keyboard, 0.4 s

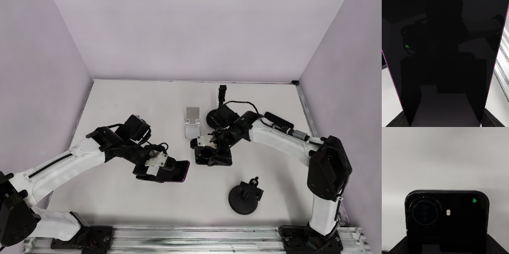R 81 777 380, -46 88 -8, -7 5 100, 72. L -81 709 290, 66 74 -14, -31 10 -95, 71. Camera 888, 1 84 55, 100 -1 0

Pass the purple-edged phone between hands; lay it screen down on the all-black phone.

R> a41 f17 s33 i1 l6 x41 L> a12 r21 s5 k2 q3 l7 x13
